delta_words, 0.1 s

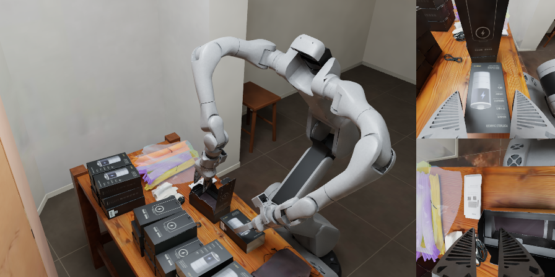R -36 1255 1448, -21 95 25, 62 33 -72, 51. L 162 1257 1209, -40 75 53, 80 0 59, 113. Base. Head 0 49. Camera 1353, 0 56 83, 100 0 0

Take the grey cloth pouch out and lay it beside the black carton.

R right 9 down 3 near 9 tipnear 3 tipright 2 open 9 L open 1 B500500500 E500499
